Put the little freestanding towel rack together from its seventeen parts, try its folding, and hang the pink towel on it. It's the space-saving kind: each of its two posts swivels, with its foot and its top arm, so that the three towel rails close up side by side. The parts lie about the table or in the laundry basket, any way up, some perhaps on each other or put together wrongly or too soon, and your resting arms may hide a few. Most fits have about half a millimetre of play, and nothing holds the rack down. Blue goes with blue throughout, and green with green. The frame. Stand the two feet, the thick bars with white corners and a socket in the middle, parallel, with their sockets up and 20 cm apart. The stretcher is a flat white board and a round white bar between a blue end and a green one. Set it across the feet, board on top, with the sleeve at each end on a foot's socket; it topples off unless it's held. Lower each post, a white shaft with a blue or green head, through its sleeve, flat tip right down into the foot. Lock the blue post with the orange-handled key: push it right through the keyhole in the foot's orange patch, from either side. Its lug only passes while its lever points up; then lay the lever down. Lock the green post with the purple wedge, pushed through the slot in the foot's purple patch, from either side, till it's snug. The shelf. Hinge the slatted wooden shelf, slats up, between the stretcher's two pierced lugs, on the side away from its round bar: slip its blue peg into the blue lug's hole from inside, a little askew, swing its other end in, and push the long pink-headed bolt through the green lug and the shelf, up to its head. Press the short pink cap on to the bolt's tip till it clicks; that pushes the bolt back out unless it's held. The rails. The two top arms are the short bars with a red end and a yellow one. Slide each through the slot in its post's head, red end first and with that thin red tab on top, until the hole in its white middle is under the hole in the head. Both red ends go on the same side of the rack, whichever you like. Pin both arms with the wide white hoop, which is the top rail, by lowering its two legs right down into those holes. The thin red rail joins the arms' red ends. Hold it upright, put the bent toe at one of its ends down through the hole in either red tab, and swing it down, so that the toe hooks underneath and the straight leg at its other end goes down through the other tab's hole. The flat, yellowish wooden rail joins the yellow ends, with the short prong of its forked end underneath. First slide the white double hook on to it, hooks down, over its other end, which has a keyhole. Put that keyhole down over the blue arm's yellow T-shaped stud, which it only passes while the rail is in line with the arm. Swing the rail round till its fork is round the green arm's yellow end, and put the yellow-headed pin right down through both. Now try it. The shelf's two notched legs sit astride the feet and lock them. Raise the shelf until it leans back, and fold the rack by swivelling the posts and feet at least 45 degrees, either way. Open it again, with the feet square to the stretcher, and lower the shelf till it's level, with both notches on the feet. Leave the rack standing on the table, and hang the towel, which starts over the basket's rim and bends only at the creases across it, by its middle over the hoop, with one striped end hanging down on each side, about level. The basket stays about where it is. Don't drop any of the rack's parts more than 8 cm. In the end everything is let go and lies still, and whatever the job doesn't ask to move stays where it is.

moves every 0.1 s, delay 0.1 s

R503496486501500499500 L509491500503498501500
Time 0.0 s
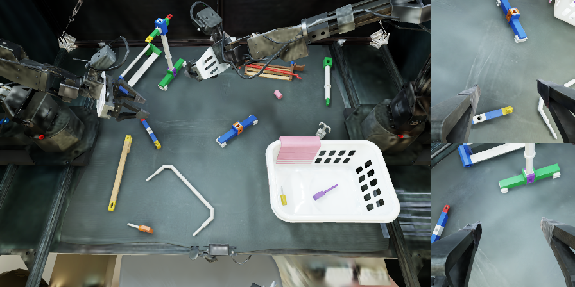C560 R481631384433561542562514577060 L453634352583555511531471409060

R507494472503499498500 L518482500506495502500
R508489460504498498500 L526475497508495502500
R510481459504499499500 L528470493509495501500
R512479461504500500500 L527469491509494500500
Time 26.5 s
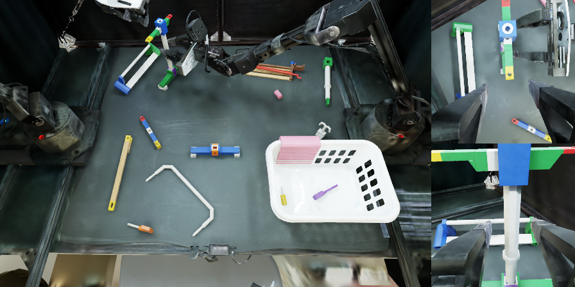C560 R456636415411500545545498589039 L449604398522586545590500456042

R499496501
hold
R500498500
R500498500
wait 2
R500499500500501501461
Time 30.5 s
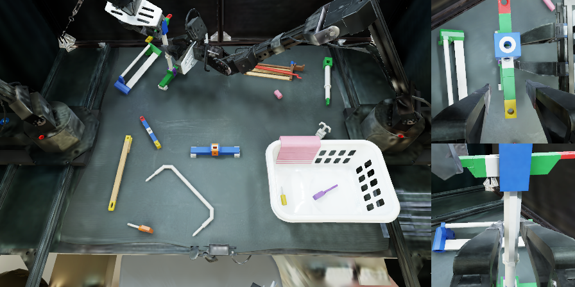C560 R456635416411500546546498589014 L454620406523586545589499455035

L500500500500499499466
L500499500500500500480
L500499499500500500490
L500499500500500500490
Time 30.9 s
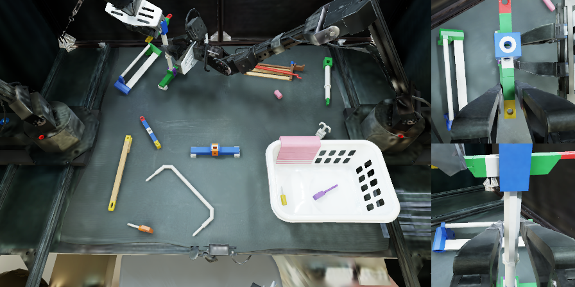C560 R456635416411500546546498589014 L454620406523586545590498456011

L500499500500500500490
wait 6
R500500500500500500505 L499499498500500500505
L497499495
L496500491
L494499489
L493499485
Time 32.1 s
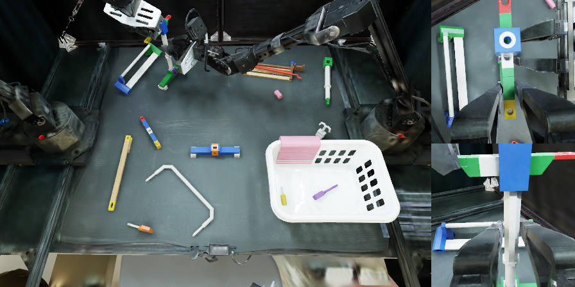C560 R456635415411500545545498589015 L453620404523587544590499456012

L491500484
L492500483
L491501483
L492501482
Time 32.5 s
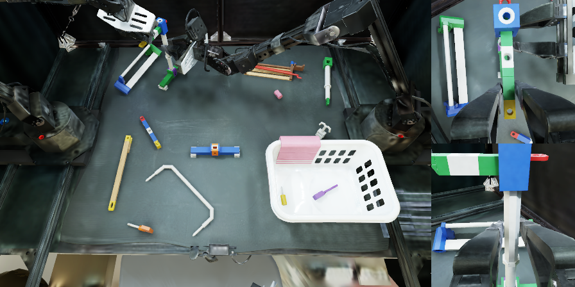C560 R456635415411500545545498589015 L450620399523586545590498456012

L491502483
L492502484
L494501486
L495502488
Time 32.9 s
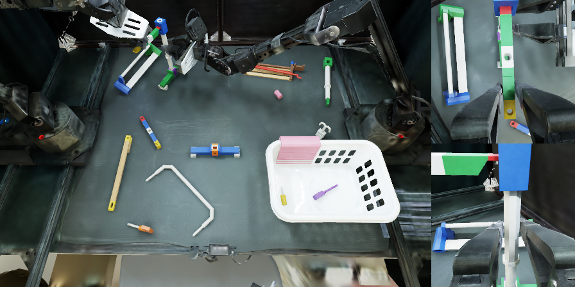C560 R456635416411500545545498589015 L447620393523586545590498457012

L497503492
L498503492
L497503492
L497502491
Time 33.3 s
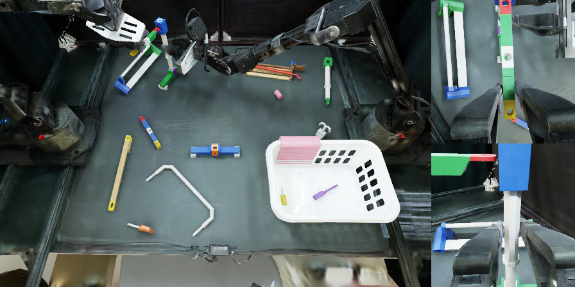C560 R456635416411500545545498589015 L446620391523586545590498457012

L496503491
L497503493
L499503496
L500503498
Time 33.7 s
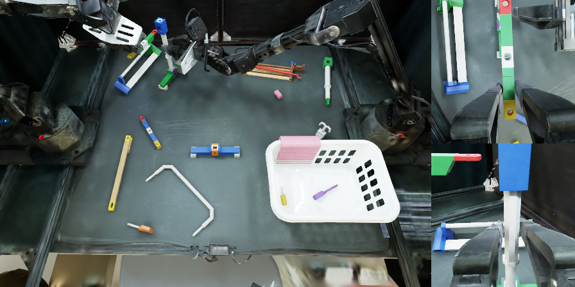C560 R456635416411500545545498589015 L445619388523586545590498457012

L500503498
L500503498
L500502499
L500502499
hold
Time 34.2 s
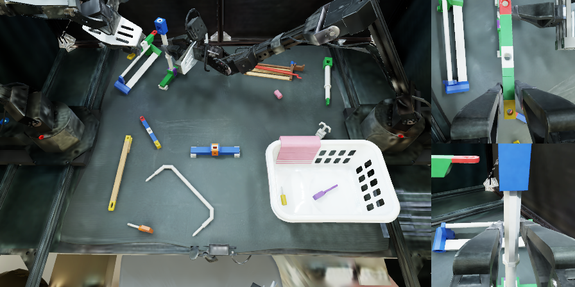C560 R456635416411500545545498589015 L445620388523586545590499456012

hold
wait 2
R500500500500500500490 L496492493500500500490
L493482485
L491489478501502501490
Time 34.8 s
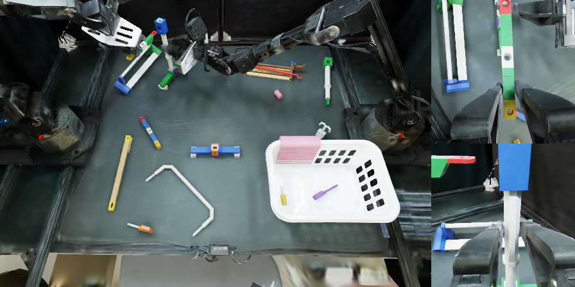C560 R456635416411500545545498589015 L444619386523586545590499456011

L493497477503505502490
L494516481505507504490
L495531485506508506490
L497529490505506505490
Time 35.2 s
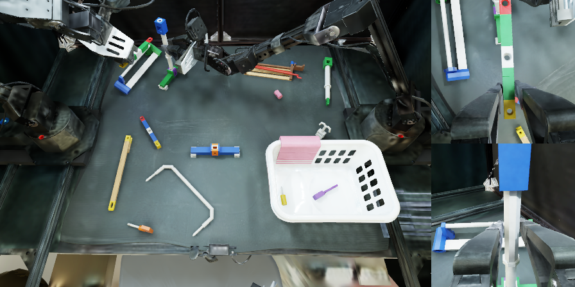C560 R456635416411500545545498589015 L441620379523585547587503451011

R500499500 L498531492504507504490
R500497500 L498536493505508504490
R500495500 L498538492505509504490
R500494500 L499539491504510504490
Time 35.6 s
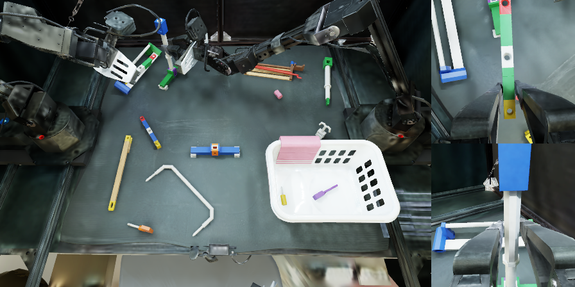C560 R456635416411500545545498589015 L441632376524584549582509444011

R500492500 L499541491503510504490
R500490500 L500540491502510504490
R500486500 L505539496499508502490
R500486500 L510540500496506500490
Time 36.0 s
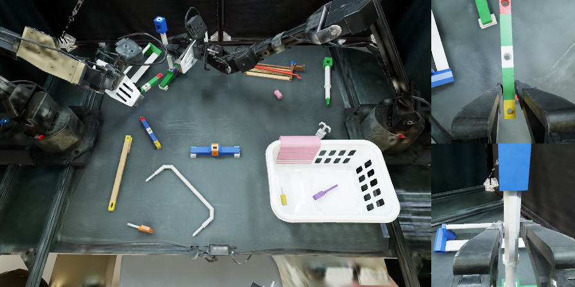C560 R456634415411500545545499589014 L442646372527583549575514435011

R500487500 L510533503495503499490
R500486500 L514521514495498497490
R500488500 L517512521495495496490
R500488500 L517507524496493495490
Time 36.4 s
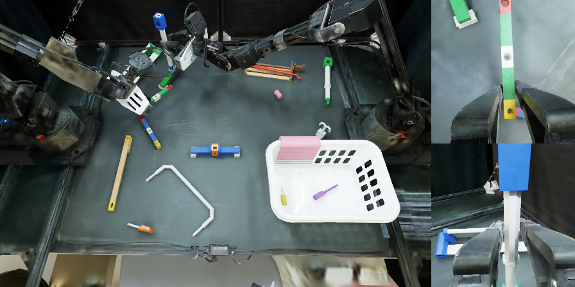C560 R456631416411500545545499589014 L446656374531585543573508432011

R500489500 L518502521497494494490
R500491500 L514500514498497496490
R500489500 L508504509499498498490
R500488500 L505508506
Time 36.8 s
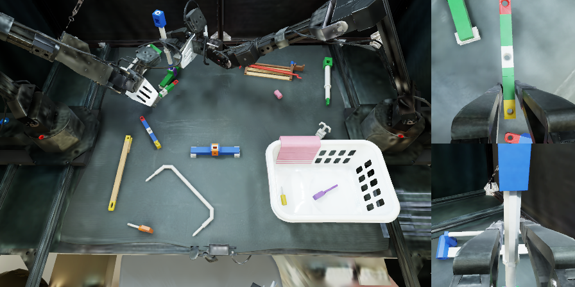C560 R456629415411500545545499589014 L451658380533585541576502435011

R500487500 L504509505499499499490
R500488500 L502508505
R500489501 L500508504
R500490501 L499509504
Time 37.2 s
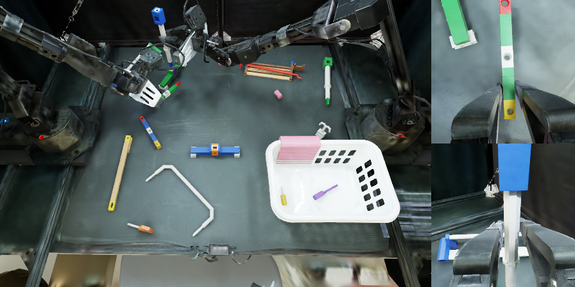C560 R456627415411501545545499589014 L452661381534585541576501435011

R500489500 L499509504500498500490
R499489500 L498507503
R499491500 L496505503
R500493500 L497502503
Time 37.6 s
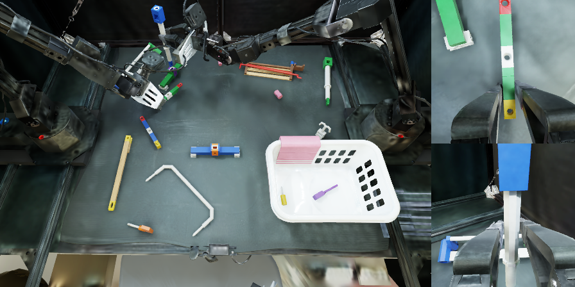C560 R456626415411501545545499589014 L453663381534585541577500436011

R499492500 L496502503
R500492501 L496501503
R499492500 L496501503
R500493501 L496501502
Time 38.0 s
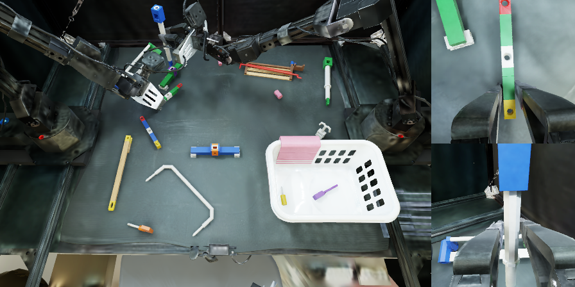C560 R456625415411501545545499589014 L453664381534585541577500436011

R500496501 L498500501
hold
hold
hold
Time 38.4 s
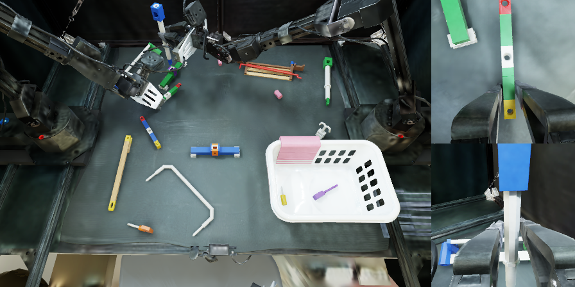C560 R456624415411500545545499589014 L452664381533585541577500437011

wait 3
L501502500
L500506500
L501509499
L500508499
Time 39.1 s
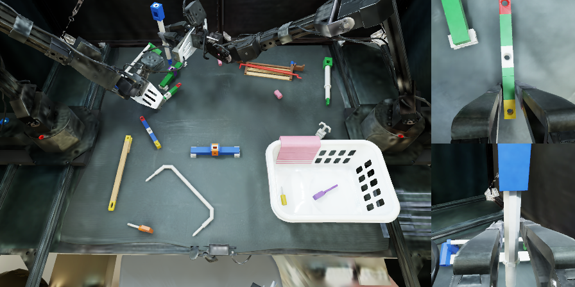C560 R456624415411500545545499589014 L452665382533585541578500437011

L500507499
L500507500
L500506499
L499504499
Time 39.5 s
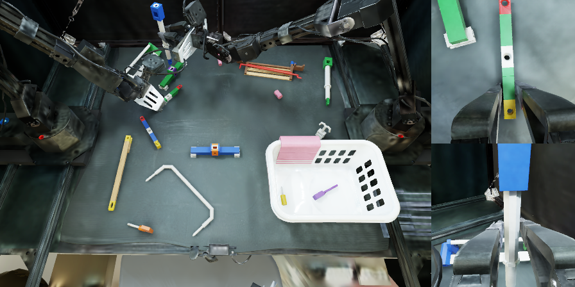C560 R456624415411500545545498589014 L453667382534585541578500437011

L499502499
L499502499
hold
hold
hold
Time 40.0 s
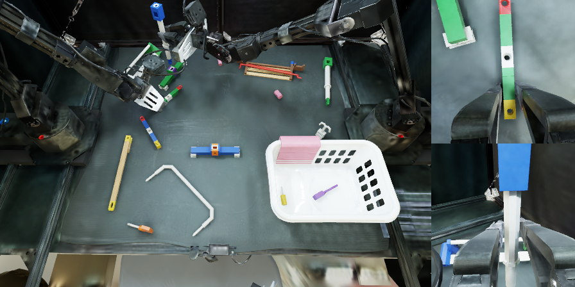C560 R456624415411500545545498589014 L453667382534585541577500437011

hold
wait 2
L500500500500501500514
L500501499500501500510
L500500500500500500507
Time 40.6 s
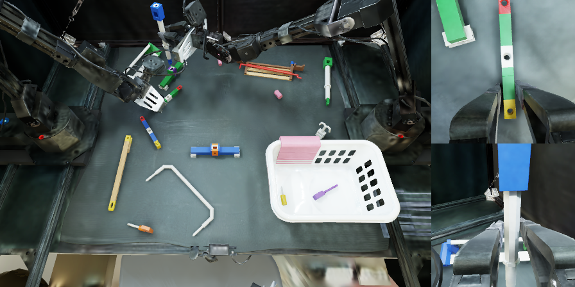C560 R456624415411500545545498589014 L453667381534585541577500436017

hold
hold
hold
hold
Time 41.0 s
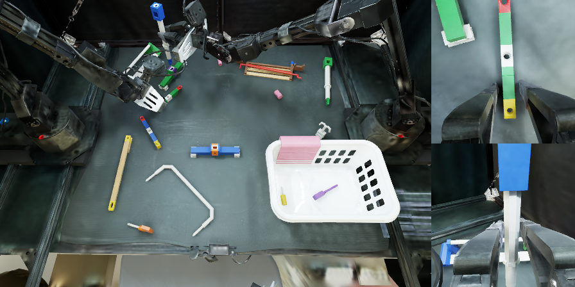C560 R456624415411500545545498589014 L452668381533585541577500437021

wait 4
R511496494
R522491488
R529494485499500496490
R530501485498499491490
R522516487496497484490
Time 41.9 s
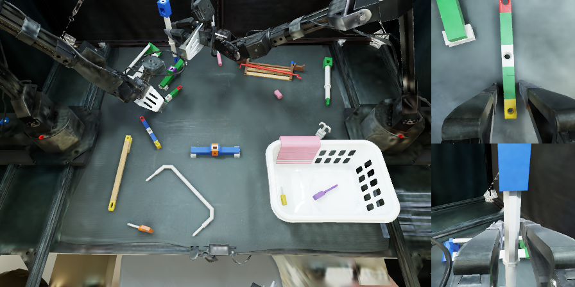C560 R463620413411501546546498589014 L452668382533585541577500437021

R516526492495496479490
R514533495494496476490
R516535497494497475490
R519533496494496475490
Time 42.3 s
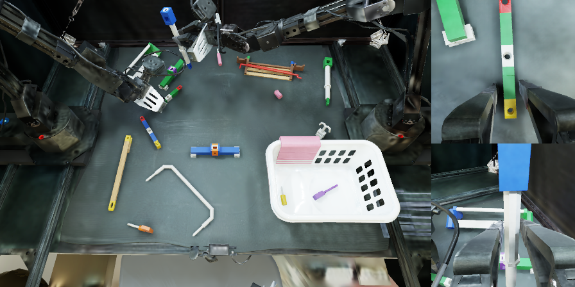C560 R468625410412523541540492591014 L452668382533585541577500437021

R521530496493496476490
R523526496494496477490
R525524496494496477490
R527523496494496477490
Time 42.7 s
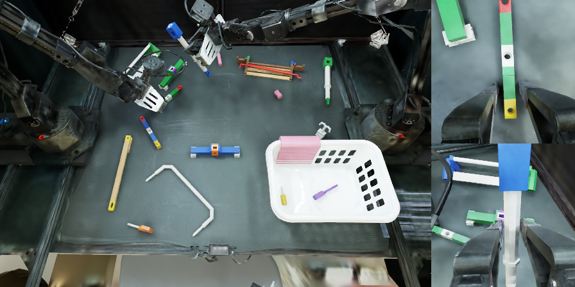C560 R475635408421550534532488594014 L452668382533585541577500437021

R528523494494495477490
R531521495494495478490 L499488500
R532521494494495478490 L499476500
R535520494493495478490 L500466503500497499500
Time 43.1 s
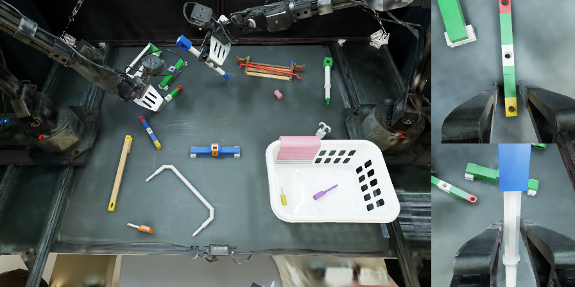C560 R485641406435572525522486597014 L452665382533585541576501435021

R535520494493495477490 L501464506499495500500
R533518495494496479490 L504471517497491503528
R530517496494496482490 L507479529496488505528
R526515497495497485490 L507485534495487506517
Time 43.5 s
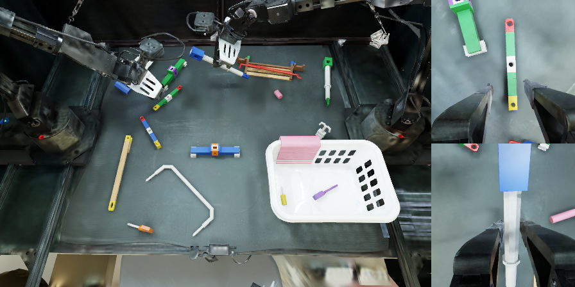C560 R496646404454588516513488598014 L453654385529586542579503439039

R526517498495497484490 L507489536493488506500
R527520497494497483490 L508491537491490506500
R527522498494497484490 L508492537491490505500
R528524498494497483490 L508491538489491502500
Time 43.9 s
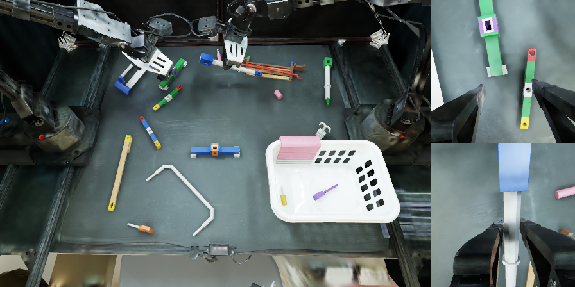C560 R505649403469595511506491599014 L454650398516591537585506448048

R529525498494497483490 L508490536488493501500
R526523497494498484490 L507491534489494500500
R519519498495499488490 L506494524492495499500
R515522498496499491490 L505496513496497499500
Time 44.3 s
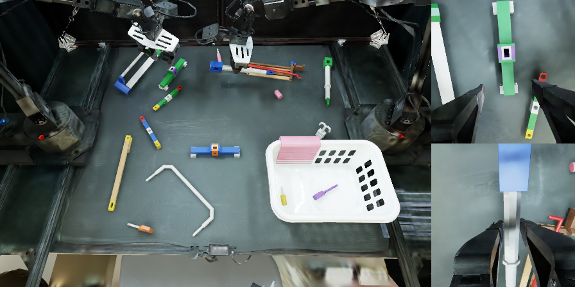C560 R513653402485599505502495600014 L456647409511596526589502454048

R512526498496499493490 L504498505
R511527498496499493490 L503499502
R512527498497500493490 L504499502
R510524497497500494490 L503499503
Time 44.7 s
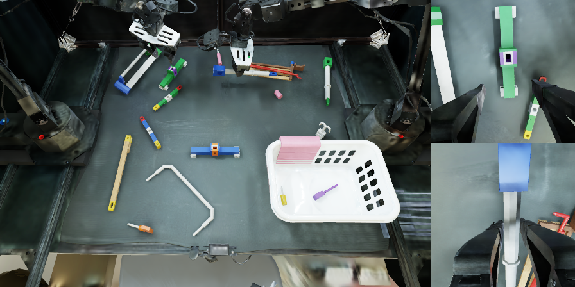C560 R515657403489599503500497600014 L456646411511597523589501455048

R510522496497500494490 L503500502
R511522496497500495490
R511522497497500495490
R512523496497500494490
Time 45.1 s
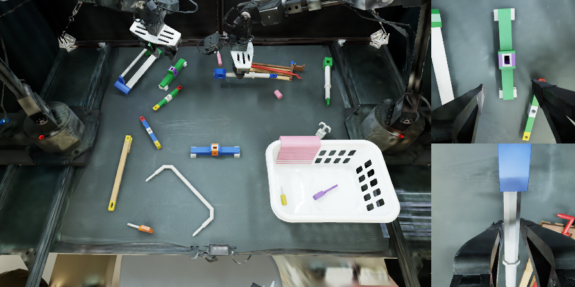C560 R516659403491600503500497600014 L457646411511597523589501455048

R512521496497500494490
R510518496497500495490
R509517496497500496490
R509515496497500496490
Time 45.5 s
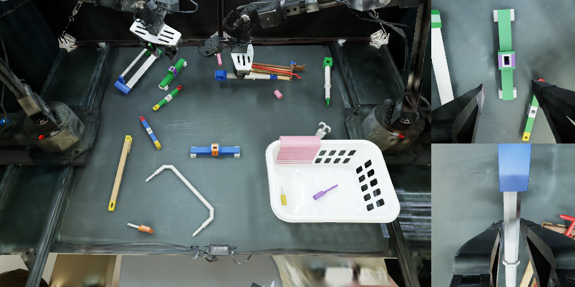C560 R517661403493600502499498600014 L457646411511597524589501455048

R509515495497500496490
R510515496497501496490
R507511496498500497490
R504507498
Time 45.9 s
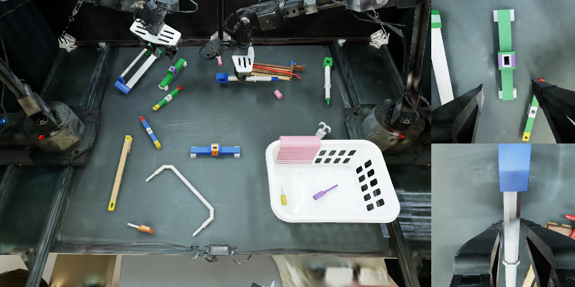C560 R518664402495600501499499600014 L457646411511597524589501455048

R503504498
R501501499
hold
hold
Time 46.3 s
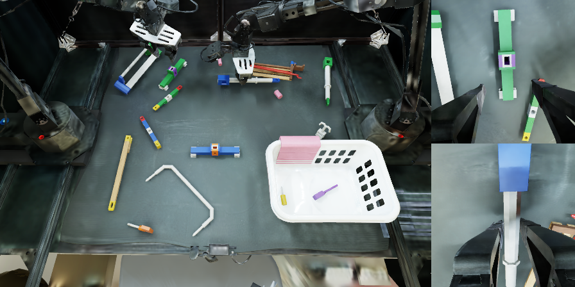C560 R519665402496600500499500600014 L457646411511597524589501455048

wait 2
R499503500
R499506500
R500508500
R500506500
R500506499
R500507499
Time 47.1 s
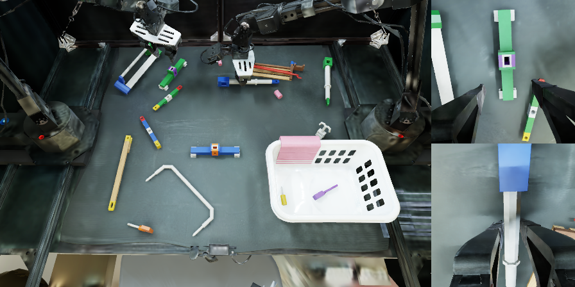C560 R519667402496600500499500600014 L457646411511597524589501455048

R500505499
R500502500
hold
hold
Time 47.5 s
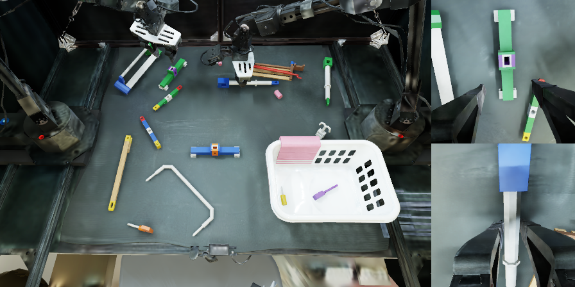C560 R519668402496600500499500600014 L457646411511597524589501455048

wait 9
R500501499500501499514
R500500499500501499510
R500500500500501500506
hold
hold
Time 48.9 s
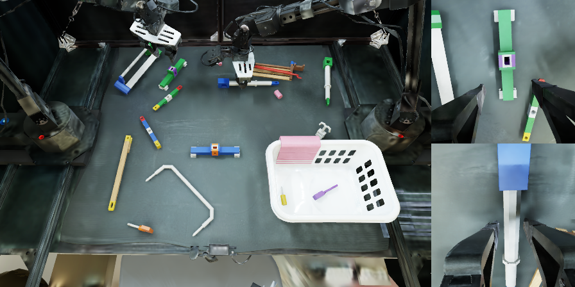C560 R519669402497600500500500600024 L457646411511597524589501455048

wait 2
R500486500 L502500504494499504500
R500473500 L504500509487499508500
R497459498500500502500 L505498510484499508500
R494451497501500505500 L505498509484500507500
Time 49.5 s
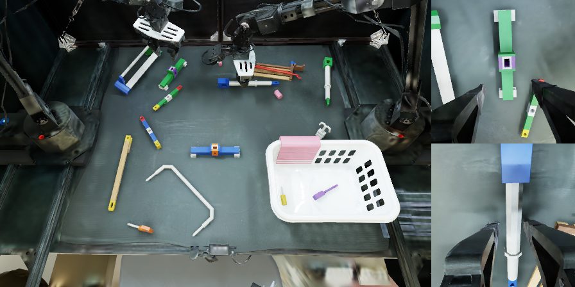C560 R520665401498600499500501600024 L458647413506599515590502456048

R493454496502499506500 L505498506487500505500
R491456490503499511536 L504498502492500503500
R488458483503498514536 L502498499496500501500
R488458477503498516523 L502497499
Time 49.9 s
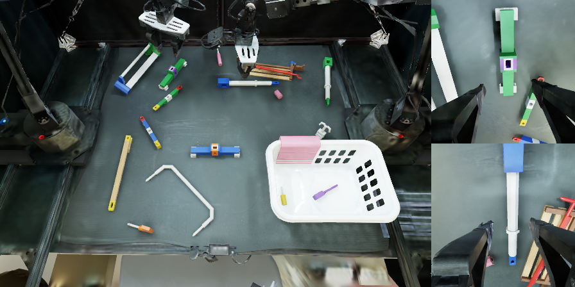C560 R519651400490600500501500600045 L459646415499600501590501456048

R492472482502498511506 L502498499
R494474481502498512500 L502498500
R496472478502498513500
R494466475502498515500
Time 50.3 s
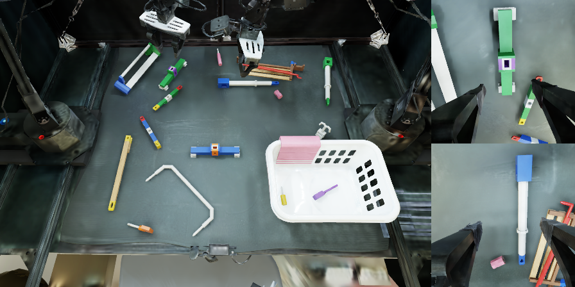C560 R516641394475597503500497600059 L459646415500600501590501456048

R495465473502497516500
R498465473502498517500
R499468475502498516500
R501469474502498517500
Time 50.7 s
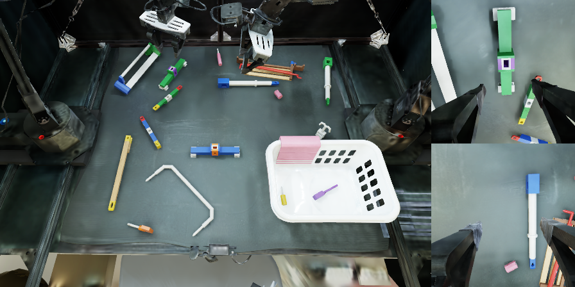C560 R515629385457590504500495600059 L459646415500600500590500456048

R503468473502498517500
R504472475502499515500
R506473475501499516500
R508472474500499517500
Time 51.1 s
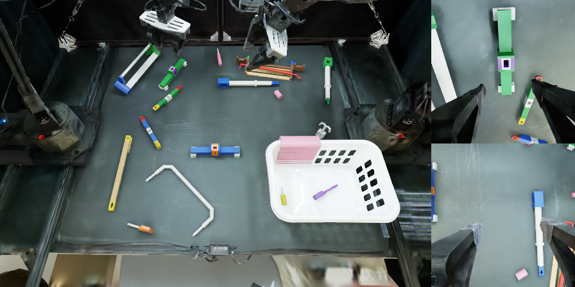C560 R517618377440580506501493600059 L459646415500600500590500456048

R508476478501500515500
R510477478501500515500
R513477477500500517500
R511481481500500514500
